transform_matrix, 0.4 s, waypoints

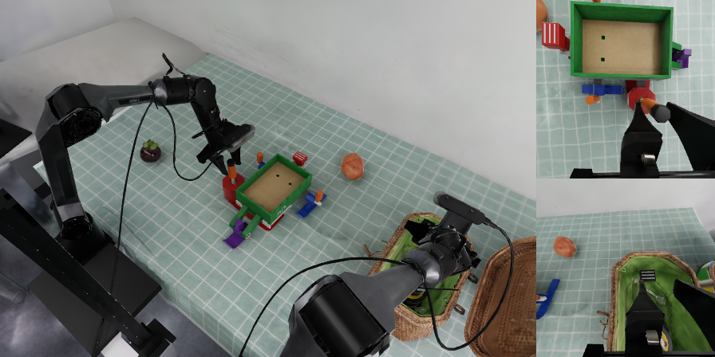R 443 -397 151, 65 0 -76, -1 -100 -1, 48. L 346 113 124, -2 -35 -94, -100 6 0, 41. Camera -67 -331 826, 49 38 -79, 61 -79 -1
right matrix: 0.762 -0.007 0.647 0.443 -0.010 -1.000 0.001 -0.397 0.647 -0.008 -0.762 0.151; gripper: 0.048
left matrix: -0.055 -0.998 -0.021 0.346 -0.936 0.059 -0.346 0.113 0.347 0.001 -0.938 0.124; gripper: 0.041

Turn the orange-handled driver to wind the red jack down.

right matrix: 0.766 -0.008 0.643 0.443 -0.009 -1.000 -0.002 -0.397 0.643 -0.004 -0.766 0.152
left matrix: -0.060 -0.998 -0.014 0.346 -0.935 0.061 -0.348 0.111 0.348 -0.007 -0.937 0.124; gripper: 0.037
